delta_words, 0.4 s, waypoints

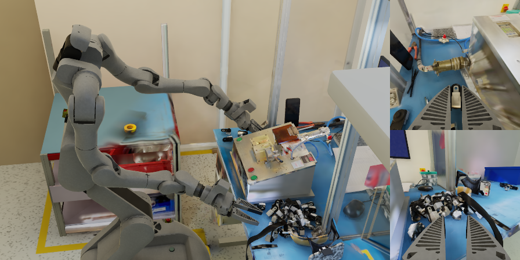R 247 1288 1267, 91 27 -32, -34 0 -94, 51. L 344 1259 1789, 76 64 -9, -12 0 -99, 22. Base. Camera 1324, 0 56 83, 100 0 0

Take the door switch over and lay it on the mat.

R up 1 near 3 tipaway 0 open 1 L left 1 down 2 near 4 tipaway 0 close 22 B500500500
